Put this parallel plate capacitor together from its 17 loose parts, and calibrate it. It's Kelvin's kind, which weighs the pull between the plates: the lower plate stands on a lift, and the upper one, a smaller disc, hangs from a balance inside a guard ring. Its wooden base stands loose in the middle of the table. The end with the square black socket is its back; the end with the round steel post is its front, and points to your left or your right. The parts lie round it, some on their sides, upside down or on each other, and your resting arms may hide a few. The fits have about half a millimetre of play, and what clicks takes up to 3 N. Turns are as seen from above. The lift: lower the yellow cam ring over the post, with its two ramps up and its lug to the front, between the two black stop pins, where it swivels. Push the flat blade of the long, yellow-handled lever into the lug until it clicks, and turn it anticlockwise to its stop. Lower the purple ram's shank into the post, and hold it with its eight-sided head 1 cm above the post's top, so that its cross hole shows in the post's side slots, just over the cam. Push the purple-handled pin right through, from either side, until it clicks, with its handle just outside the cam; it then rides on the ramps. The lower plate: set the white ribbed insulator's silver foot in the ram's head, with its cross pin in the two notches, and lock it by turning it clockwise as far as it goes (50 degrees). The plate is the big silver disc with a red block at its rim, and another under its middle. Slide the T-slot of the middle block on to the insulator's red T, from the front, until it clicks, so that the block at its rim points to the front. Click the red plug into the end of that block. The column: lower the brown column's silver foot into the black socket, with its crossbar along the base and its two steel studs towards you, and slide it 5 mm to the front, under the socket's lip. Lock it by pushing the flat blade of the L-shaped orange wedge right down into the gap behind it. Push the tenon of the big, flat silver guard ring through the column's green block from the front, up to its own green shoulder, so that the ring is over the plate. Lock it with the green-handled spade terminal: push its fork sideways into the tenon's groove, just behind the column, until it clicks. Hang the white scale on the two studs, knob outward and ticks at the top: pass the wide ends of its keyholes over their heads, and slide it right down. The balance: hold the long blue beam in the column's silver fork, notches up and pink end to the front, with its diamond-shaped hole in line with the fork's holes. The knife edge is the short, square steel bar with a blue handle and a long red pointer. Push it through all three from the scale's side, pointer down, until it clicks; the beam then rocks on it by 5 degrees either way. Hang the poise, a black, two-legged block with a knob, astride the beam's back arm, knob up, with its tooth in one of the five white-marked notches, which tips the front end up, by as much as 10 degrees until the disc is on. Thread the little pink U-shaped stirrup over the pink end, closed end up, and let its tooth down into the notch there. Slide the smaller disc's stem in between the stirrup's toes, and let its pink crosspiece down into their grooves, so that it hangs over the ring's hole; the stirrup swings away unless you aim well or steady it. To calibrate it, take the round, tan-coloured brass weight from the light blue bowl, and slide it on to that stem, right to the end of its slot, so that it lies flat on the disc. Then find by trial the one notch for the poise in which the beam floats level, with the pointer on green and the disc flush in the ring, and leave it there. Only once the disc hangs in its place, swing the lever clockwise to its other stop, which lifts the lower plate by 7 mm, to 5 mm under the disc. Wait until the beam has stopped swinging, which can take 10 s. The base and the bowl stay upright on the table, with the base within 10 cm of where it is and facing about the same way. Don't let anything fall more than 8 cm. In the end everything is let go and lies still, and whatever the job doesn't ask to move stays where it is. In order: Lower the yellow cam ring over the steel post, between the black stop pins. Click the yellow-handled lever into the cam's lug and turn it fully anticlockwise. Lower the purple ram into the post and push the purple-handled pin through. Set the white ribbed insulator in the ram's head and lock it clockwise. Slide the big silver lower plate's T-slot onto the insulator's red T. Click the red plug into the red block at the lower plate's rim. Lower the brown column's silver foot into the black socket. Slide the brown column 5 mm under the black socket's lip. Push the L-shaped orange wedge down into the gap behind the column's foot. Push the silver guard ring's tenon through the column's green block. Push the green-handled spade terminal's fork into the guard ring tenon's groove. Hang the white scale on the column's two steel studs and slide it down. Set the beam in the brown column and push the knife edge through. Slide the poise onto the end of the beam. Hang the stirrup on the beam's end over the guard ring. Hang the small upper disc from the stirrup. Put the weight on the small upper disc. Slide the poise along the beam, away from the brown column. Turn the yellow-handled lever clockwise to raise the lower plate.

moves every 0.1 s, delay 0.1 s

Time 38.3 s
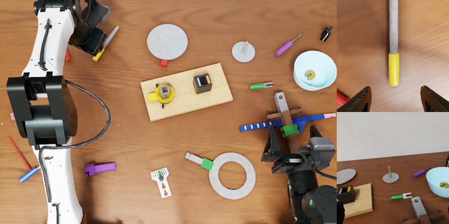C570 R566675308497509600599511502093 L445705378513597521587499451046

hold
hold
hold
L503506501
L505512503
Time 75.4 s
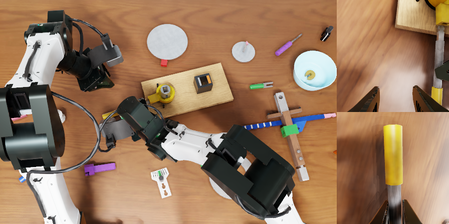C570 R468717334455568557476429566011 L458705350552585502535480408031

R497490501
R497491501
R497491501
R497491501
R497491501
R499490499501497503490
R501489497500494504490
R502490496500494503490
R500491498500495502490
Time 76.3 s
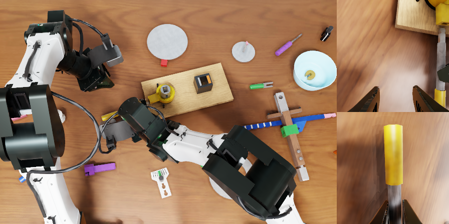C570 R467717332451568554476429566011 L458705350552585502535480408031

R501491502501498501490
R501491503
R502491504
R502491504
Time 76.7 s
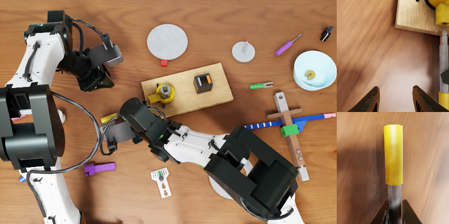C570 R467716331449568553475429566011 L458705350552585502535480408031

R502492504
R502493504
R501496502
hold
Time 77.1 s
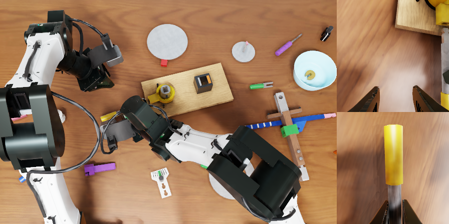C570 R467714332449567554476428565011 L458705350552585502535480408031

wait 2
R500500500500499500491
R499499499500499501490
R500500499
hold
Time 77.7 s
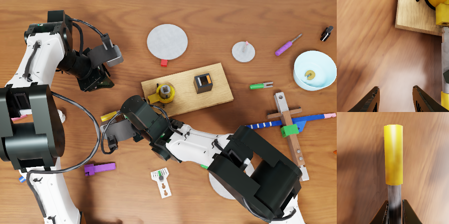C570 R467715332449567554475428565011 L458705350552585502535480408031

hold
R499498500
hold
R500499500
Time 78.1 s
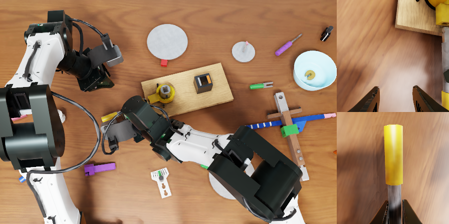C570 R467714332448567554475428565011 L458705350552585502535480408031

R501499501
hold
R502500501
hold
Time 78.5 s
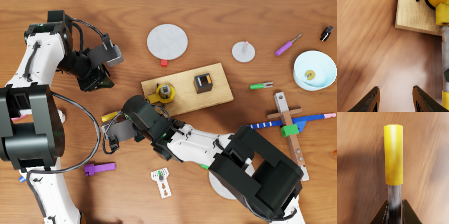C570 R468714332448567553475428565011 L458705350552585502535480408031

R502500501
R503500501
R503500501
hold
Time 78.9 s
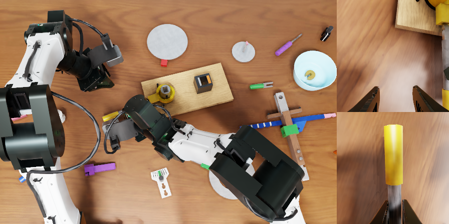C570 R468714332447566553475428565011 L458705350552585502535480408031

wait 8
R503500503
R505501505
R508501506
R510501506
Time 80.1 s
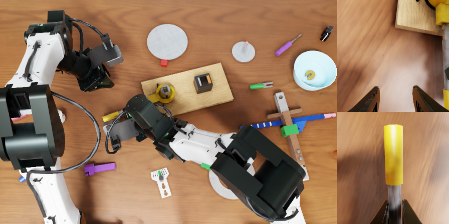C570 R468714332445566552475428565011 L458705350552585502535480408031

R513501508
R515502509501503498491
R514502510502504497491
R517503512502505497491
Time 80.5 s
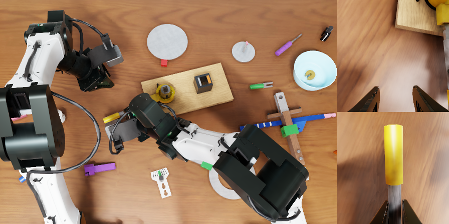C570 R469714331443566549474429565011 L458705350552585502535480408031

R519503514502505497491
R519503515502506497491
R518503515503506496491
R518504516503507496491
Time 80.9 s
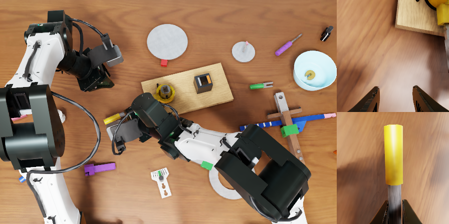C570 R469714331441565548474429565011 L458705350552585502535480408031

R518504516503508496491
R518504516503508496491
R518504516503508495491
R517503516503508495491
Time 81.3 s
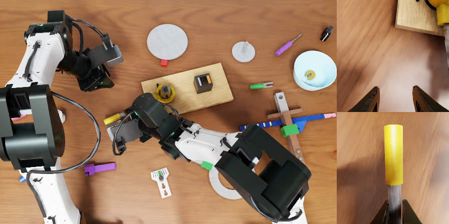C570 R469714331441565548474428565011 L458705350552585502535480408031

R517503516503508496491
R517503516503508496491
R517503516502508496491
R517503516502508495491
R517503515503508495491
R517503516503508496491
R517503516503508496491
R517504516503508495491
R517504516503508495491
R500500500500500500491
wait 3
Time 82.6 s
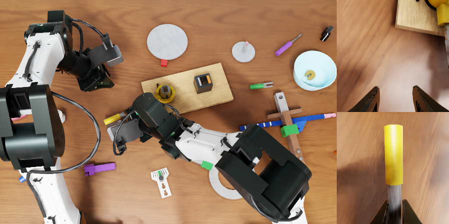C570 R469714331441565547473429565011 L458705350552585502535480408031

hold
R500500500
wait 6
R499501499502500498491
R498503498503499496491
R498503500503501495491
R498503502503503495491
R497502504502505497491
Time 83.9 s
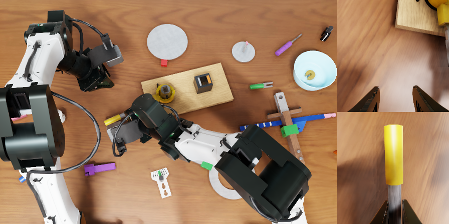C570 R469714330443566549471429564011 L458705350552585502535480408031

R496501506502507497491
R499500508501505499491
R502500509501504500491
R502500509501503501491
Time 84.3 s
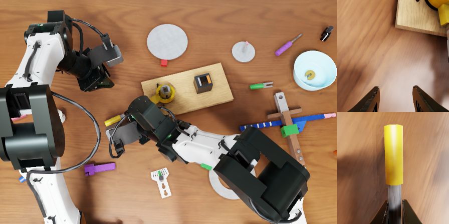C570 R469714330445567550470429564011 L458705350552585502535480408031

R504500509501502501491
R507500510
R509500510501500501491
R511501510
R511501509
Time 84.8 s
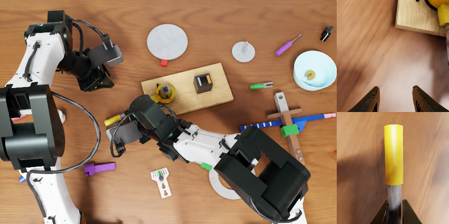C570 R469714330443566548471429564011 L458705350552585502535480408031

R511501509
R511501510501503499491
R511501510501503499491
R511501510501503499491
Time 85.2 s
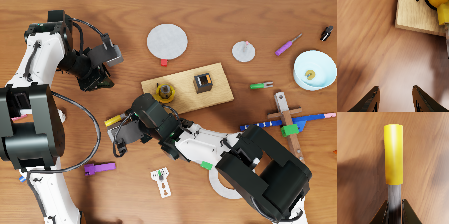C570 R469714330442566547470429564011 L458705350552585502535480408031

R510502510502504498491
R510502511502504498491
R510502511502504498491
R510502511502504498491
R510502511502504498491
R510502511502504498491
R510502511502504498491
R510502511502504498491
R505502506503502497491
R502503502504501497491
R499503499505500496491
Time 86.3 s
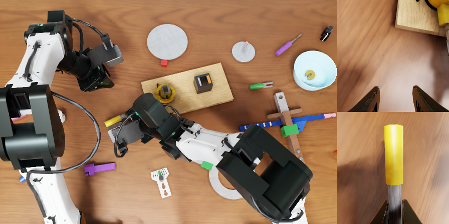C570 R469714330441566546469429563011 L458705350552585502535480408031

R502503502504501497491
R505502504503501497491
R506502505
R507502506501501499491
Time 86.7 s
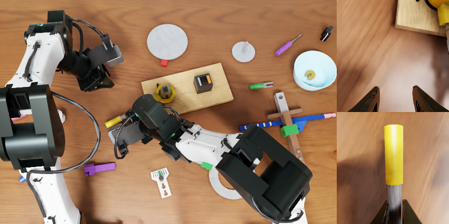C570 R470714329442566547468428562011 L458705350552585502535480408031

R509501507
R511500508
R513500510500502500491
R512501510
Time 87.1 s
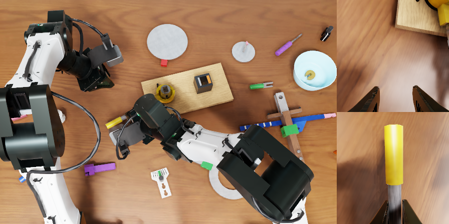C570 R470714329440566545467429562011 L458705350552585502535480408031

R511501511501504499491
R511502511502505498491
R511502511502505498491
R511502511502505498491
R511502512502505498491
R511502512502505498491
R511502511502505498491
R511502511502505498491
R511502512502505498491
R511502512502505498491
R511502511502505498491
R511502511502505498491
R506502506502503498491
R501502502502502497491
R498502499502501497491
R499503501503502497491
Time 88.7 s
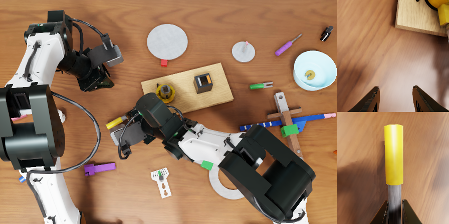C570 R470714329439566544467428562011 L458705350552585502535480408031

R499503502504503496491
R502502504503502497491
R504502505502502497491
R505502506502502498491
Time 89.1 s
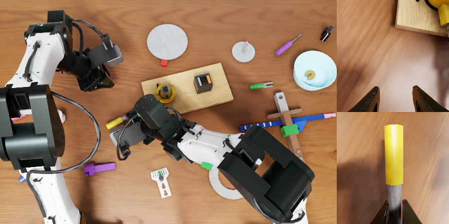C570 R470714329440566545466428561011 L458705350552585502535480408031

R507502507501501498491
R509502507
R510501508501501499491
R512501509500501500491
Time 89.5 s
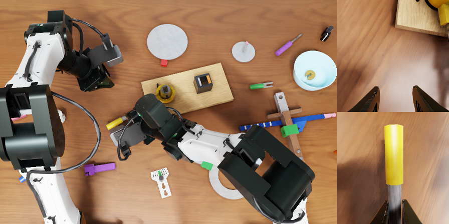C570 R470714328439566544465428561011 L458705350552585502535480408031

R512501510
R511501510501503499491
R511502511502504498491
R511502511502504498491
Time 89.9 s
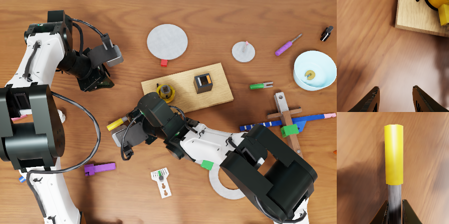C570 R470714328438566542465429561011 L458705350552585502535480408031

R511502511502505498491
R511502511502505498491
R511502512502505498491
R511502512502505498491
R510502512502505498491
R511502512502505498491
R510502512502505498491
R511502512502505498491
R511502512502505498491
R505502507502504498491
R501502504502503498491
R499502502502503498491
R496502500502502498491
R494502498502502498491
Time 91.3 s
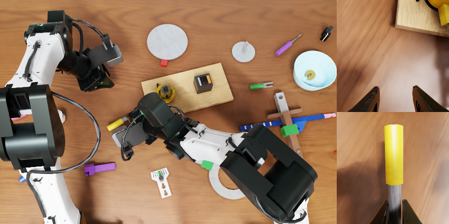C570 R470714328438566543465428560011 L458705350552585502535480408031

R492501497
R491501495501500499491
R491501496
R491501496
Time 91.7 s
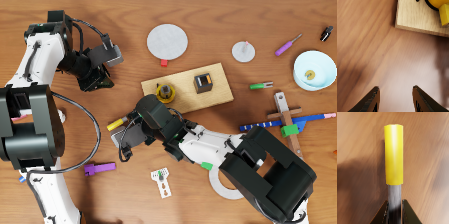C570 R470714328440566544464428560011 L458705350552585502535480408031

R493501497
R494501499
R494501499
R494501499
R494501499
R494501499
R495501499
R495501499
R495501499
R495501499
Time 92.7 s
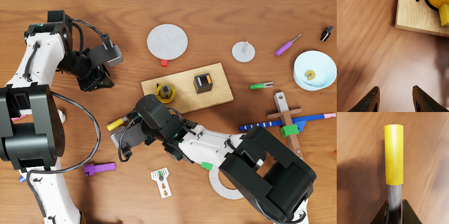C570 R470713329440566545465428559011 L458705350552585502535480408031

R496502498
R495504494
R494502492498497501491
R493501493498497502491
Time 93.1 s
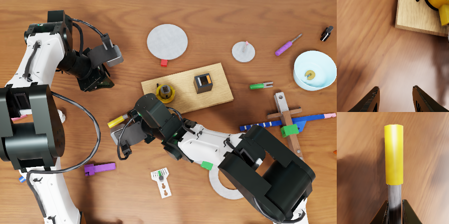C570 R471714330442566547465427559011 L458705350552585502535480408031

R494501493498497502491
R495501493498498501491
R495501494498498501491
R496501495
R497501496
R498501497
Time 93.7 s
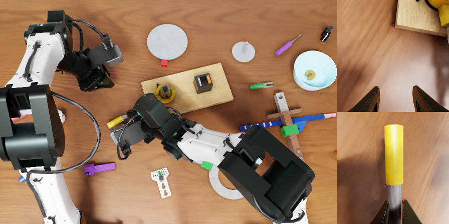C570 R470714330441566546465428559011 L458705350552585502535480408031

R499501497
R500501498
hold
hold
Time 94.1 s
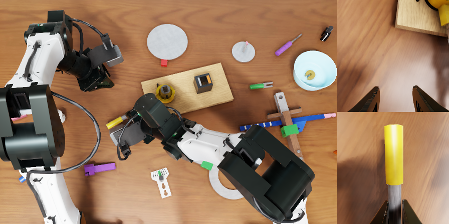C570 R470714329440566545465428560011 L458705350552585502535480408031

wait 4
R503500501500499500491
R505500502
R506500503
R505500502
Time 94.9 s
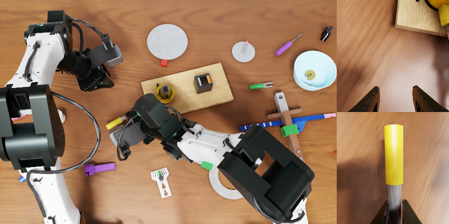C570 R470714328440566544465428560011 L458705350552585502535480408031

R506500502
R508500503
R509501504
R509501505
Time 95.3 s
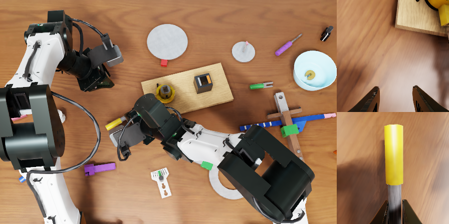C570 R470714328439566544465428560011 L458705350552585502535480408031

R509501504
R508501503
R508501503
R508501503
R508500503
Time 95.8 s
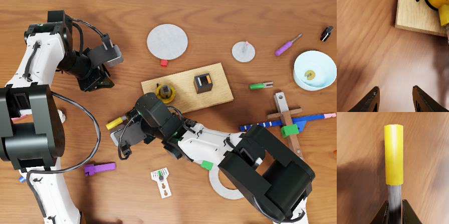C570 R470714329439566543465428560011 L458705350552585502535480408031

R507501502
R507500503
R506499504
R505497505
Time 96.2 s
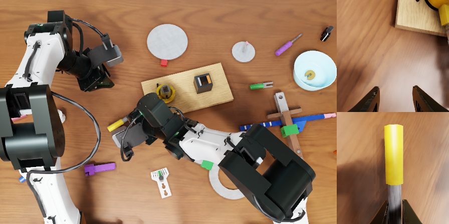C570 R471715328438567541463429560011 L458705350552585502535480408031

R504496505
R504497505
R504497505
R503497505
R503497505
R503497505
R503497505
R503497505
R503497505
R503497505
R503497505
R502497504
R502497504
R502498504
R502499504
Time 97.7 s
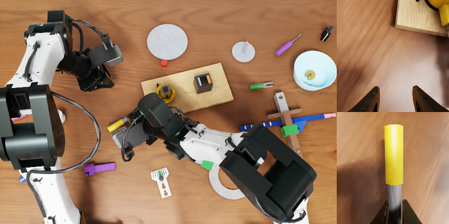C570 R471714328438567542463429560011 L458705350552585502535480408031

R502500504
R502500504
R502500504
R502500504
R502500503
R502500504
R502500504
R502500504
R502500504
R498499498501500500491
R495499494502498501491
R494499492
R491499491
R489500489
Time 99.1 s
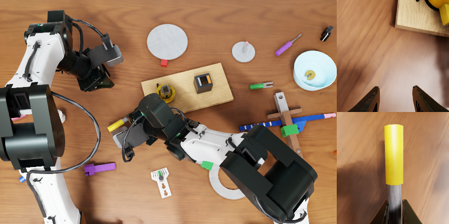C570 R471714327438566542464428559011 L458705350552585502535480408031

R489500490
R488500489
R487499489500497502491
R489499490500497502491
